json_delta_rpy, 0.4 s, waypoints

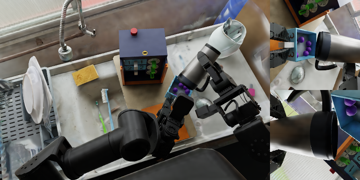R 437 -338 243, 97 -1 -22, 17 68 71, 66. L 317 -198 144, 55 -48 -69, -71 -70 -7, 14. Camera 151 12 874, 33 -10 -94, -29 -96 0

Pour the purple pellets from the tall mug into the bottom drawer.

{"right": {"position": {"x": -7.3, "y": 10.5, "z": 8.0}, "rotation": {"roll": -5.2, "pitch": -3.3, "yaw": 0.1}, "grip": 0.49}, "left": {"position": {"x": 0.0, "y": -0.3, "z": 0.3}, "rotation": {"roll": 0.1, "pitch": 0.0, "yaw": 0.0}, "grip": 0.00}}
